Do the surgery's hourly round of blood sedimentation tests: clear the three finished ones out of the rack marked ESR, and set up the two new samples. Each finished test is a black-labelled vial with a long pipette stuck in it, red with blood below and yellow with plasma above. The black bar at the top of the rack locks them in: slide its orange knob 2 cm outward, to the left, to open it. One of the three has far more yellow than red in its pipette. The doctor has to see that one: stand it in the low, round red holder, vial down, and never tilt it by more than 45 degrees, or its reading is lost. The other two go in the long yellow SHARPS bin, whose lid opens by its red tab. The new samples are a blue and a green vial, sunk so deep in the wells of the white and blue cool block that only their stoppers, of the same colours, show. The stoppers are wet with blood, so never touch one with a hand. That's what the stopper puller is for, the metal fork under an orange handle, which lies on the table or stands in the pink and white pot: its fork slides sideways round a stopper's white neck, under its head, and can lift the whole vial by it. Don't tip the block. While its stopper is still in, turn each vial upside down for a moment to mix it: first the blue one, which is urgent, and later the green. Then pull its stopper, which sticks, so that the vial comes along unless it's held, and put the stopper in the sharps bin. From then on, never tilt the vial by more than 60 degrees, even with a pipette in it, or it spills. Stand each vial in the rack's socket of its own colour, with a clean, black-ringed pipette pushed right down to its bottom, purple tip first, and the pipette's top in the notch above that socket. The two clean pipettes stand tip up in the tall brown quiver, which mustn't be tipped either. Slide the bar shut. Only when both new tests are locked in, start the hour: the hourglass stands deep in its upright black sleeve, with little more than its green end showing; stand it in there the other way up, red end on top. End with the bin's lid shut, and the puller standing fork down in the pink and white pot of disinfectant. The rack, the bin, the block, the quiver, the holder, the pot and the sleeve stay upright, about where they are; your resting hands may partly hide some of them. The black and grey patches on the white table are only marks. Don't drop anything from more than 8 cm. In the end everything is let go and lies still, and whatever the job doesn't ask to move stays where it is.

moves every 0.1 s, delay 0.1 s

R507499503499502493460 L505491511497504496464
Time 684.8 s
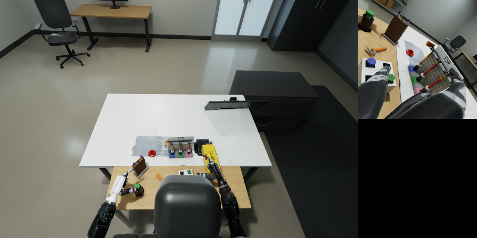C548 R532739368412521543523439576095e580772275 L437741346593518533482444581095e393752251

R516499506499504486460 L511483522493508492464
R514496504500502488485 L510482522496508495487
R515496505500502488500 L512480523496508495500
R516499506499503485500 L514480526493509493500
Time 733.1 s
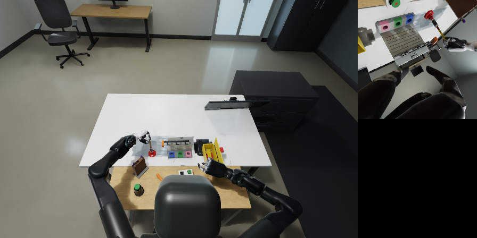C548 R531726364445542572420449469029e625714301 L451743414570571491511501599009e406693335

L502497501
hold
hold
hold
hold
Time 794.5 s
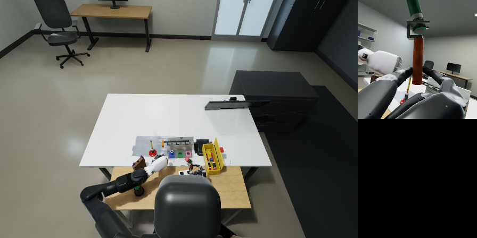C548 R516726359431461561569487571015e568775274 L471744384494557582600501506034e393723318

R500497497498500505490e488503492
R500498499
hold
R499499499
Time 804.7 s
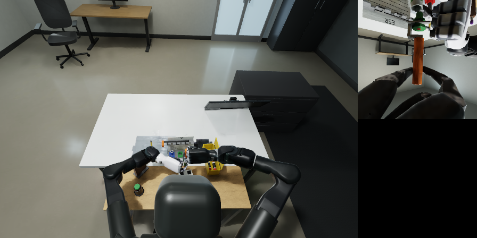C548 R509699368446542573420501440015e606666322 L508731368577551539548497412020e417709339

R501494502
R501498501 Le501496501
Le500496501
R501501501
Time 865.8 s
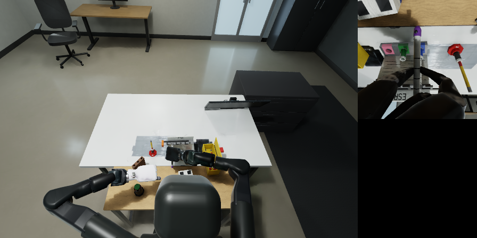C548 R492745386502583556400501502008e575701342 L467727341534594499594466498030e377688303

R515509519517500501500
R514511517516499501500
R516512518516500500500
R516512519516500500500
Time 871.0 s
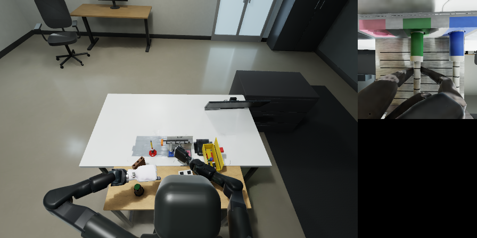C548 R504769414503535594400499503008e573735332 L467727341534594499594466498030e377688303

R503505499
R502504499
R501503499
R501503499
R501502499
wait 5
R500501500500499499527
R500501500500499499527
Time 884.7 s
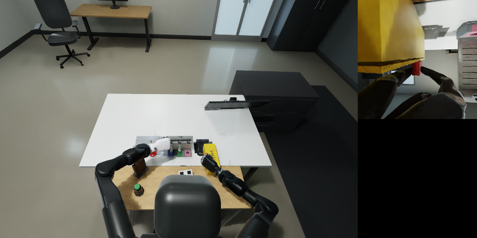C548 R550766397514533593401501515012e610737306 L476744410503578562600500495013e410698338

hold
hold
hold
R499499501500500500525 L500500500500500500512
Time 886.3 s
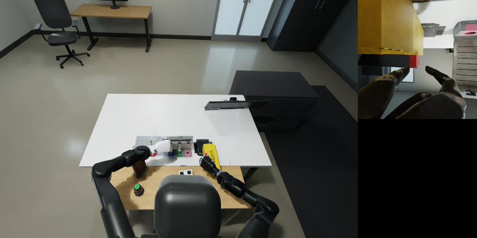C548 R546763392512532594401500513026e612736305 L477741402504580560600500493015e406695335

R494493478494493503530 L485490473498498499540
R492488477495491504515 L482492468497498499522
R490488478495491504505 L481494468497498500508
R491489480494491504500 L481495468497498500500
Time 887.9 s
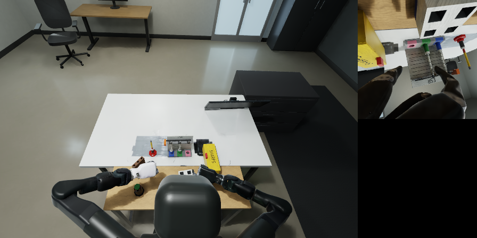C548 R530753366467555577406477477054e620724304 L457741361502590544600500495054e380686308

R488489481494491505500 L475512473495498500500
R493493488497494503500e502486506 L482509481496498500500
R493493488497494503500e502485507 L480512484496498501500
R491491485495492503500 L477516482495499500500
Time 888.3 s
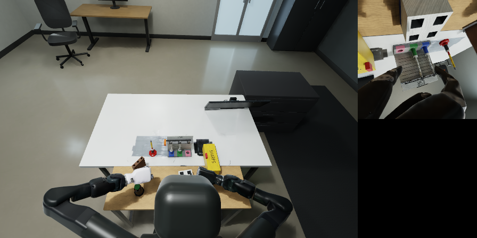C548 R525751359457558569410469469054e620722305 L450745353503592538600499496054e376685301

R490488484495491504500 L473520480494498501500
R493492489497494503500 L478515487496497501500
R494494491498495503500 L482513491497498501500
R493495489497495503500e499488507 L484512493497499501500
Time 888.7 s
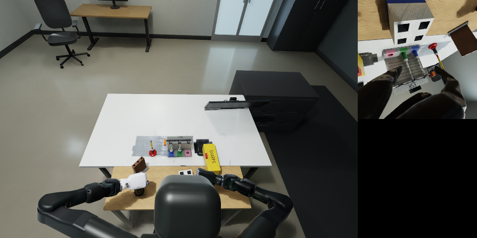C548 R522747355448559562415464463054e620719307 L444751346503595532600498496054e374686296

R494495490497495502500e499486508 L484512494497498501500
R496494493498496501500 L486510495498498501500
R497493496499497502500 L488508496
R497496496499497501500 L489507497499499501500
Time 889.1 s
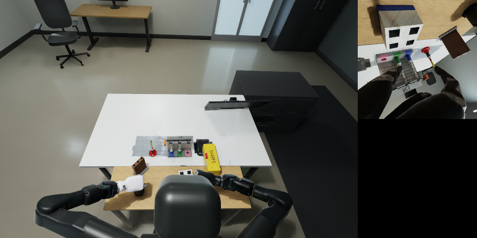C548 R519746351443559557418460459054e620716309 L440755344502596528600499497054e373686295

R498497496498498501500e499490505 L490506497
R497496496498498502500e499489506 L491505498499499501500
R498496497 L491505498
R498495498500498501500 L491505499499499500500
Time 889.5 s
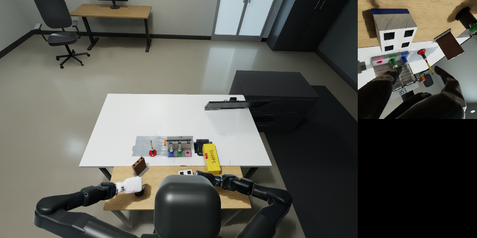C548 R518746350440560554420458458054e619715310 L438757343501596526600499497054e373686294

R500497498 L492503499
L494501500
L496500500
L496500501
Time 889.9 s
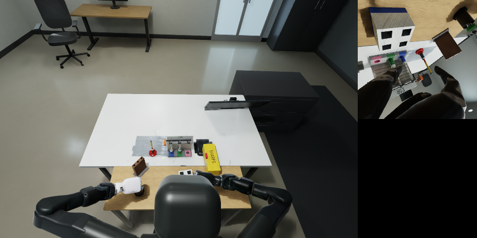C548 R517745349439559553421457457054e619714311 L437758342502597525600499497055e373686293

L496500501
L496500501
L497500500
hold
hold
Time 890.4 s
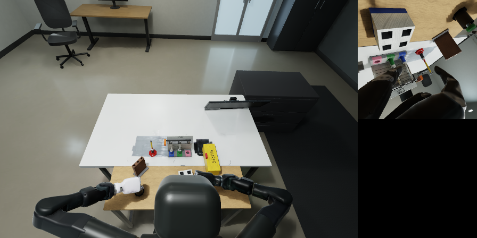C548 R518745349439559553421457457054e619713311 L436758342501597526600499498055e373686293

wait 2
R493490491496496502500 L501506502
R487480482493491505500 L501512504
R485478482496490505500 L502513504
R483482480495489506500 L503514504
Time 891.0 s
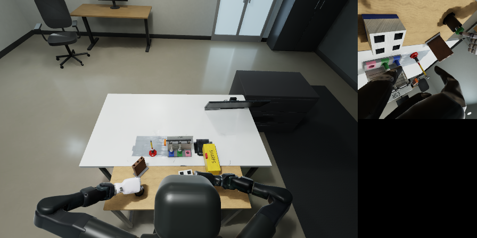C548 R515740344433560543426451454054e618712313 L436761343500597525600500498055e373688294

R480484475492487508500e487492517 L502517504
R485490483495491505500e489490515 L502513502
R484499484496491504500 L502506500
R480501479494489507500
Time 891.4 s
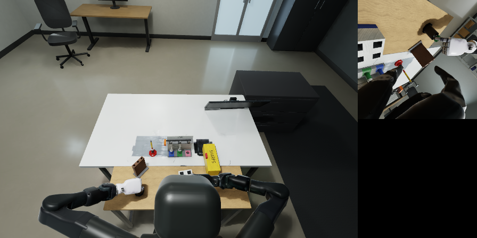C548 R509736337423557528438441449054e615711317 L436766344500597525600500498055e374691297

R484503483495492504500 L501499502501500500466
R492502492497497501500e492500507 L501499502501500500466
R497501498e497496504 L500500501501500500488
hold
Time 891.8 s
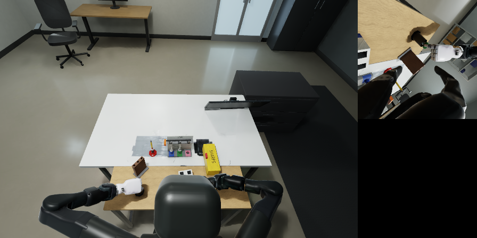C548 R505737332419555519444436448054e612712320 L436766344501597525600500498034e374691297

R499498501
hold
L500500500500500500506
hold
L500493500
L499487499
L499480500
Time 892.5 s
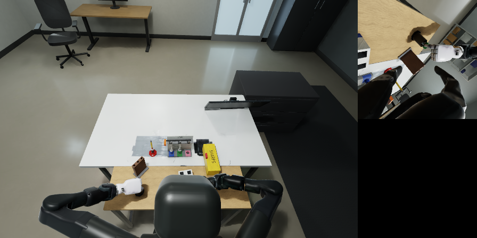C548 R505737332419555520444436448054e611711320 L436765344500597526600500498034e374690296

Re497489505 L499474501
Re497487506 L499472502
L499471502
L500471502
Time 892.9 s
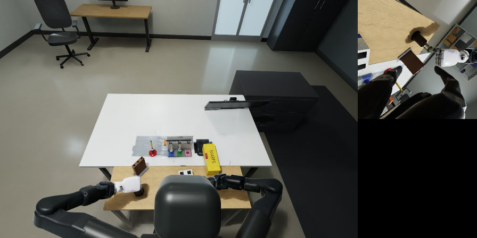C548 R504737332419555519444436448054e611709321 L436756344501597525600500498034e373685293

L500471502
L501469502500499500500
Re497490505 L502468502
Re497489505 L513473503499496497500
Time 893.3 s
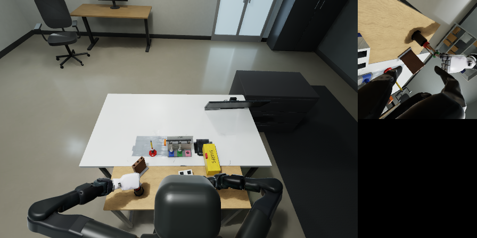C548 R504737332419555520444435448054e611708322 L436745344500597523600500499034e373681290

L522480503497494495500
L531486501495493493500
L537486501494492492500
L532490500494494493500
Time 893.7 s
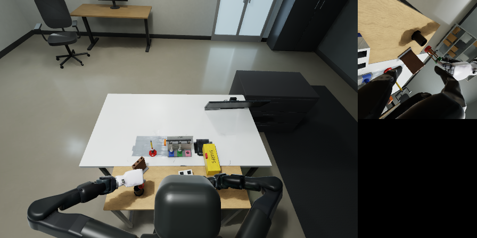C548 R504737332419555520444436448054e610706322 L446740344506599516599492513034e374680293

L533491499493494493500
L536491500490491492500
Re497493503 L527493499494495494500
Re497493504 L526494499493496494500
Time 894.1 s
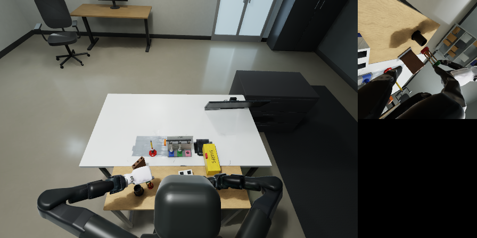C548 R504737332419555520444435448055e610706323 L458737344514599506596485524034e377681302

L527496499488492492500
L531496500487493490500
L530498499486493490500
L527500501486493491500
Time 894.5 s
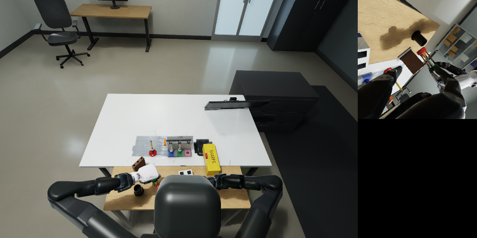C548 R504737332419555520444436448055e610705323 L467736344526596490589480541034e382683310

L525502501486494491500
L522502501485494491500e509517516
L519502502484494490500e507518513
L517503501483495490500
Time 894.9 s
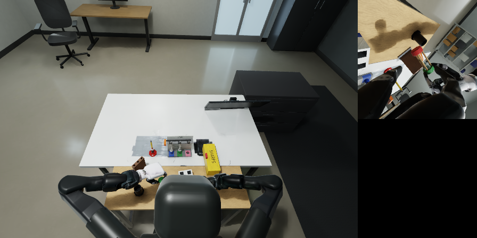C548 R504737332419555520444436448055e610704323 L476736344539588472583480553034e386687317

L515504501483496490500
L513502501484497490500
L511502501484497490500
L509502502483497490500
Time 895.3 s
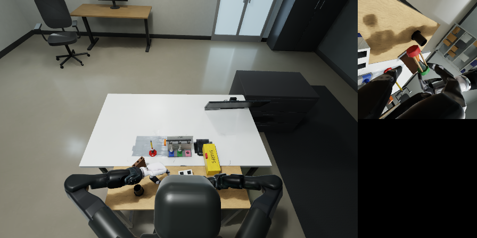C548 R504737332419555520444436448055e610704323 L480738345551574455577485562034e388692320

L508503502482498490500
L506503502483498490500
L505503502483499491500
Re498496503 L504502502482499490500
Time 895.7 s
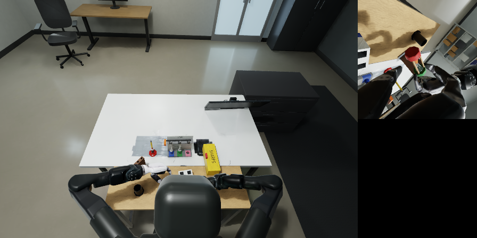C548 R504737332419555520444436448055e610704324 L483739345560554441573492568034e389697321

Re498495503 L504502503483499490500
L502502503483499490500
L502502502483499490500
L501501502490500493500
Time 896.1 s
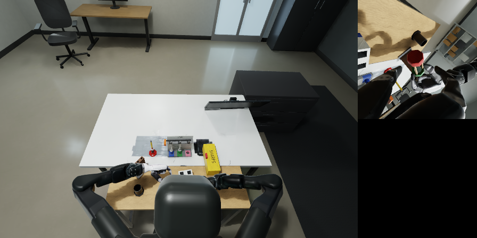C548 R505737332419555520444436448055e610703324 L483739347567530432571500570034e390702322

L501501500497500497500e501510499
L501498499e500506498
L501498499
hold
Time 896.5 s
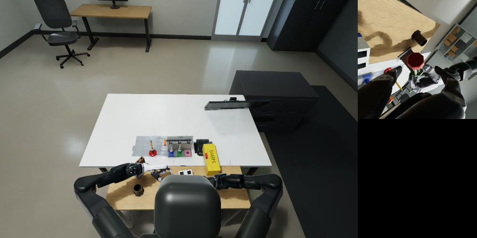C548 R505737332419555520444436448055e609703324 L484740347568526431571500570034e391705322

hold
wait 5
L499499503497496494500
L497498505494492488500
R498499503504506504500 L495500505491490486500
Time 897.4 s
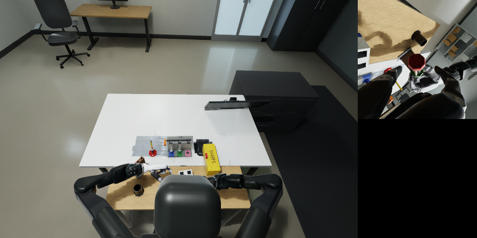C548 R505737332419555520444436448055e610703324 L484739347570521432570499572034e390706321

R496497506508512507500 L495502505491489486500
R496499504509514507500 L495502505491489486500e494531481
R497500504508515507500 L495502504491489487500e495533479
R497499505507515508500e506539482 L495503504490488487500
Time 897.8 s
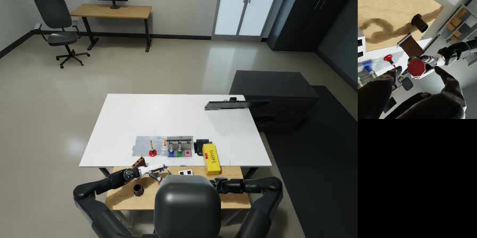C548 R503734336419542542441437449055e611710321 L482738350582496443557495582034e388716315

R496500505507515508500e504545479 L496504504489488487500
R496501505506516508500 L496503504490488488500
R495503504505515508500 L497501503491488488500e500529478
R494501504506514508500e491554475 L497500502490487488500e501531476
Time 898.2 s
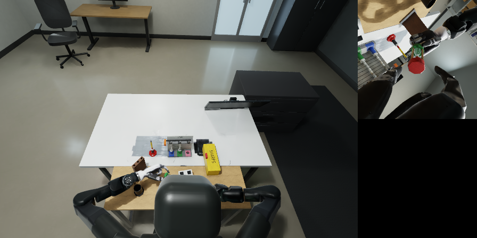C548 R502732339427527563437439452055e611724314 L480738353588476459542498591034e387725309

R493501505506515509500e487561469 L497502503489486488500
R494503505505516509500 L497503502489487489500
R494504506504516509500 L497501502490487490500
R493502506505515510500e472554466 L497501502490487490500e505525478
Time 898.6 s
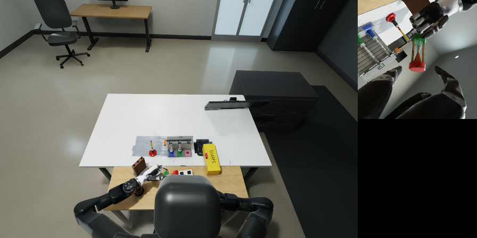C548 R500731342438511577434439456055e606741307 L479738354589460479525505597034e387733302

R493501507506515510500e467553463 L497501502490487490500e508528477
R493504507504515509500 L498501500493492493500
R494503506503513508500 L500502498497498497500
R495502505502510507500
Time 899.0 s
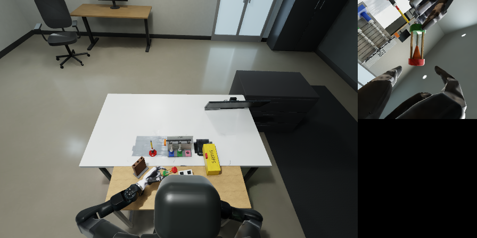C548 R497729344454493589433437461055e594758295 L478739355586450495514514598034e389740296

R496501507503510506500e468529470
R496500507504511506500e464528468 Le503506495
R495501506503511507500 Le503507495
R496502503501506505500
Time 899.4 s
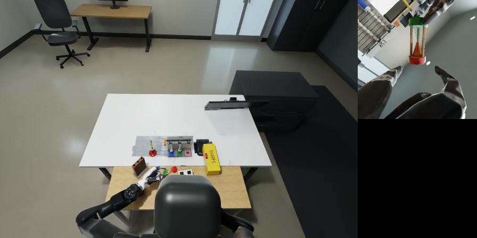C548 R497728347468483593433435465055e584767288 L478738355586449496513514598034e389741295

R498502501499502502500
Re495503494
Re497503495
hold
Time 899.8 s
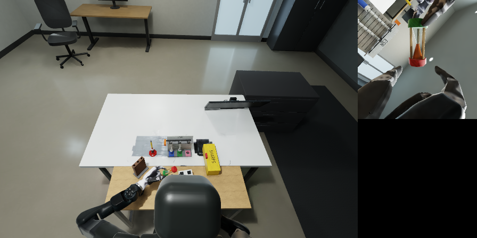C548 R496729348470484594433433467055e580769285 L478739355586449496513514598034e389742295

hold
hold
hold
hold
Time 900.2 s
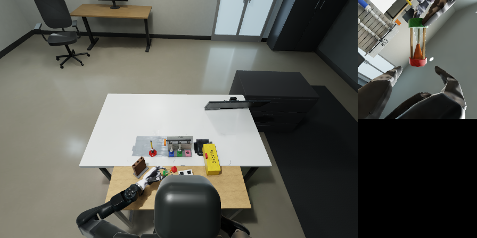C548 R496729348470484594433433467055e579770285 L478739355586449496513514598034e390742295

hold
R496498509501501499500
R493495517
R491493522501500498500e481502509
R491491523e478503507
R495493514
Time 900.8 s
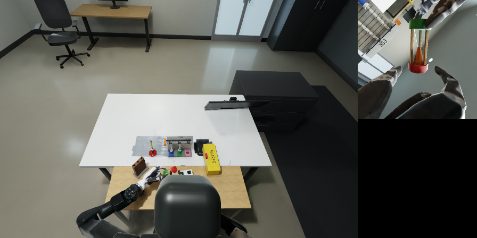C548 R494728355470484594431436467055e576770287 L478739355586449496513514598034e390742295

R497497505
R499498500501500500466
R500499501500500500466
R500499501500500500488
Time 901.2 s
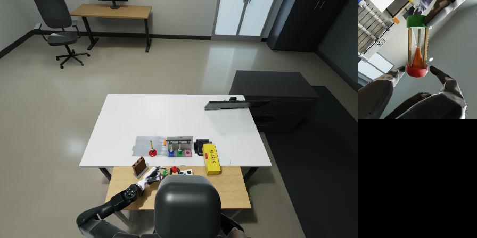C548 R493727356471483594431435467035e573770287 L478739355586449496513514598034e390742295

R500499501500500500494
R500499500500500500494
R500499500500500500494
R500500500500500500504
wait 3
L500500500500500500532
L500500500500500500532
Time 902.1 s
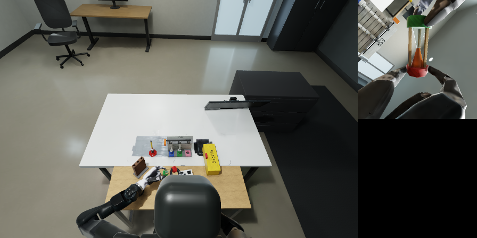C548 R493727356471483594431435467035e573770288 L478738355586449496513514598041e390742295

L500500500500500500515
hold
hold
hold
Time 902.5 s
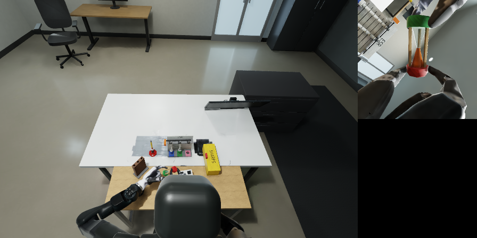C548 R493727356471483594431435467035e573770287 L478738355586449496513514598054e389742294

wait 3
L487507500
L475513501
Re489506488 L475512504499500501500e494500484
Re485508484 L482505504499501501500e497502489
L488494506500504500500
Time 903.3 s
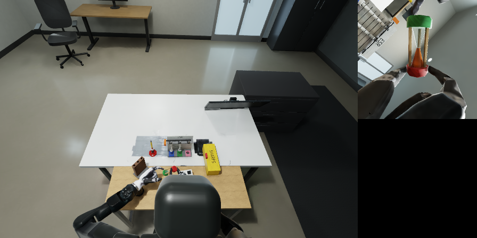C548 R493727357471483594431436467035e571771286 L471742356586450493516513598054e387741292

L493488506500506500500
Re487505488 L495476510500511501500
Re484506486 L497465512500515500500
L498471512502510500500e499485520
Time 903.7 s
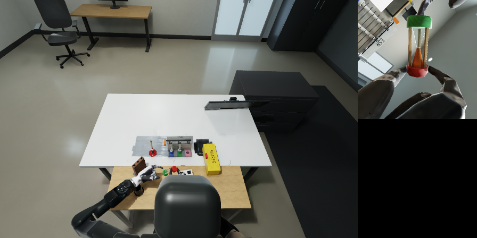C548 R493727356471483594431436467035e568773284 L470735357583448480532516593054e386737295

L498470513503510501500
L499466512501514500500
Re489503491 L499472511502510500500
R485501497500500496500e481504493 L499473511502508500500
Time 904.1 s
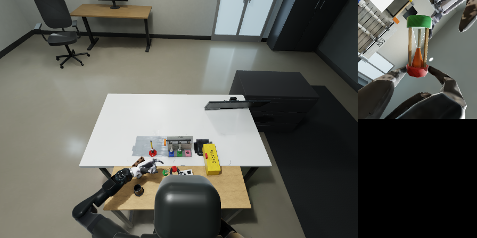C548 R493727356470483594431436467035e565774282 L470724361579449466546513588054e387731304

R471502494499501494500 L500474508500510500500
R462501491499500493500 L500471510501511500500
R475499493500500496500 L500478508502507499500
R475500494500500495500 L501479508501507499500
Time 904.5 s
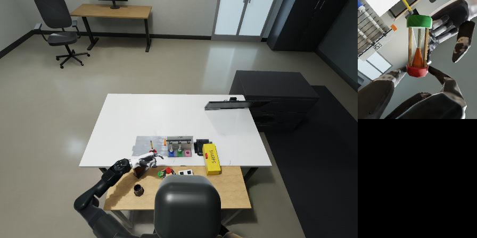C548 R482728353470486594425442468035e558774281 L470716364575450456557513581054e389725312

R470504495499501491500 L501476507500511500500
R462505492499500490500 L501470510501512500500
R461503491499500490500e485494520 L502477508501506499500
R461505492499501489500e487492525 L502489505
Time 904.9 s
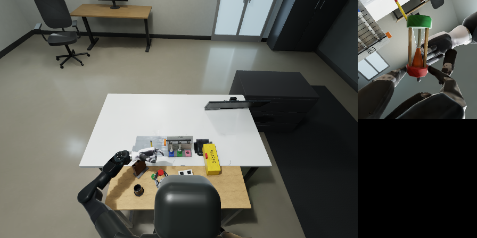C548 R471731352472493596418451472035e551773284 L470708366568450447567514573054e392720318

R462505492501500487500 L501498501e498489503
R463507492501500487500 Le497488502
R463509492500501486500e480488524
R468508493500501488500e485487527 L499496501
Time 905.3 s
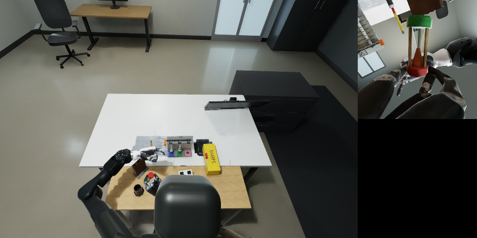C548 R458736349474500597409467475035e545770291 L471709366568449447568515572054e392718320

R469507494501500487500 L499498501
R468511494500500485500
R474509494500500488500e481485521
R477506495501501490500e484484523
